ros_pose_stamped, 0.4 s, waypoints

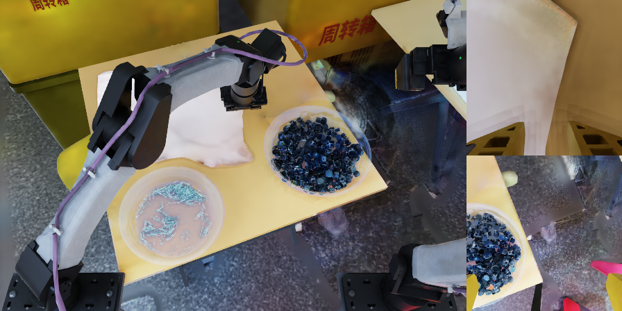R 314 -355 247, 45 0 -89, 0 -100 0, 92. L 444 -26 24, 37 1 -93, 9 -100 3, 27. Camera -125 4 716, 52 -1 -86, 0 -100 1
right_pose: {position: {x: 0.3135, y: -0.3545, z: 0.2473}, orientation: {x: -0.973, y: 0.003, z: -0.231, w: 0.001}}
right_gripper: {position: 0.0923}
left_pose: {position: {x: 0.4435, y: -0.0263, z: 0.0243}, orientation: {x: 0.981, y: 0.046, z: 0.190, w: 0.005}}
left_gripper: {position: 0.0271}

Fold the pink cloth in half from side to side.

right_pose: {position: {x: 0.3136, y: -0.3545, z: 0.2474}, orientation: {x: -0.973, y: 0.002, z: -0.232, w: 0.001}}
right_gripper: {position: 0.0930}
left_pose: {position: {x: 0.4364, y: -0.0190, z: 0.0636}, orientation: {x: 0.981, y: 0.047, z: 0.190, w: 0.007}}
left_gripper: {position: 0.0388}
